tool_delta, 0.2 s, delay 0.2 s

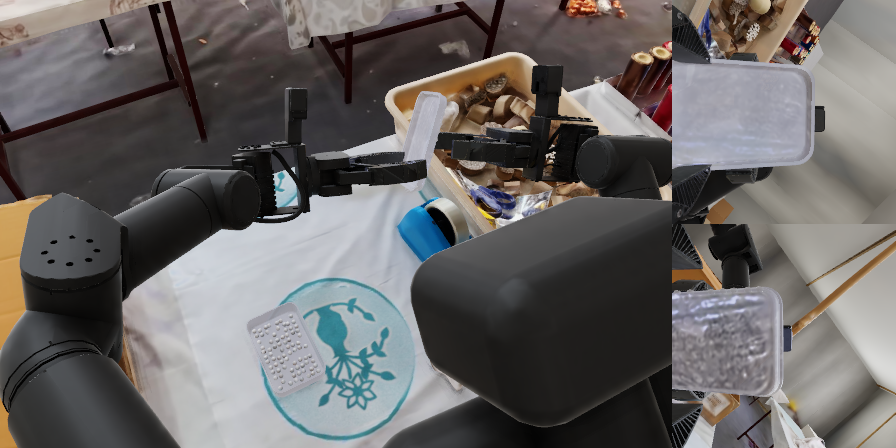R 131 604 595, -98 -18 -12, -21 61 76, 108. L 122 625 574, 97 7 22, 21 -62 -75, 90. Camera 880, 0 80 59, 100 0 0

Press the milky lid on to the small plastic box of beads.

R501499509501499500470 L500500500500500500489
